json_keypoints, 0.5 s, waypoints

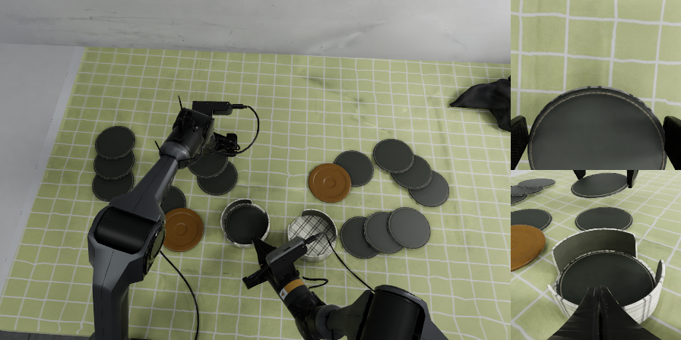R 255 44 45, 77 55 -32, 57 -82 -2, 0. L 477 176 61, 29 1 -96, 4 -100 0, 97. Camera 17 44 931, 43 1 -90, 5 -100 1
{"right": {"points": [162.1, -21.6, 83.8, 248.9, 52.4, 45.2, 260.3, 36.0, 44.7]}, "left": {"points": [443.2, 174.9, 175.6, 479.7, 117.7, 60.6, 475.2, 234.8, 60.6]}}

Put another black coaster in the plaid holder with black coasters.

{"right": {"points": [155.7, -27.3, 68.6, 237.8, 45.0, 18.2, 249.6, 28.9, 18.2]}, "left": {"points": [363.0, 129.2, 196.4, 418.3, 73.8, 89.6, 418.7, 185.7, 90.5]}}
